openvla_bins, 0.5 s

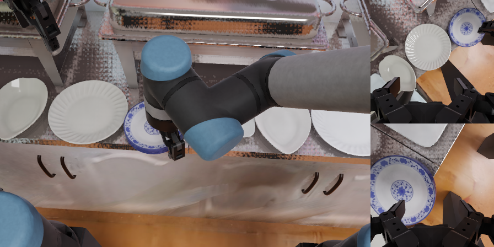R -46 33 738, -6 46 89, 44 81 -39, 85. L -269 -164 600, -2 54 84, 72 59 -37, 85. Camera 714, 1 -55 -83

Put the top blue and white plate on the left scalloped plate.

129 127 128 128 128 128 255 128 128 128 128 128 128 255
